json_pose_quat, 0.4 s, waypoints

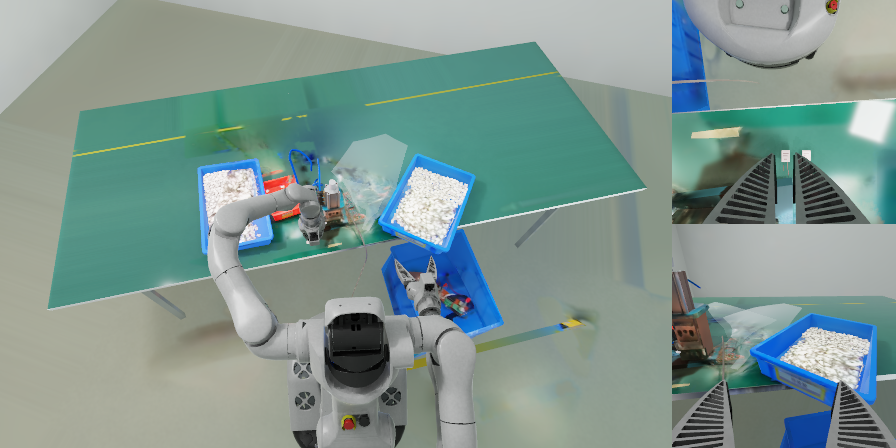R 332 -256 172, 92 1 -38, 2 -100 2, 119. L 514 113 31, 7 0 -100, -11 99 0, 20. Camera -187 48 1417, 48 -2 -87, -5 -100 -1
{"right": {"position": [0.332, -0.256, 0.172], "rotation": [0.002, 0.831, 0.013, 0.556], "gripper": 0.119}, "left": {"position": [0.514, 0.113, 0.031], "rotation": [0.034, -0.054, 0.998, -0.001], "gripper": 0.020}}

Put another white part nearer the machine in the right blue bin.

{"left": {"position": [0.514, 0.114, 0.021], "rotation": [0.034, -0.054, 0.998, 0.000], "gripper": 0.021}}
